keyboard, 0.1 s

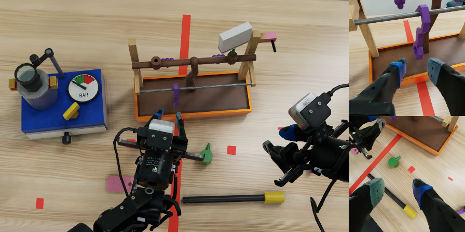R 171 712 205, -56 71 44, 75 19 64, 33. L -10 815 287, 19 25 95, 98 1 -19, 27. Camera 910, 0 94 33, 100 0 0

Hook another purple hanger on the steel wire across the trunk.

R> d5 f5 i1 q3 l3 x1 L> a1 f2 s1
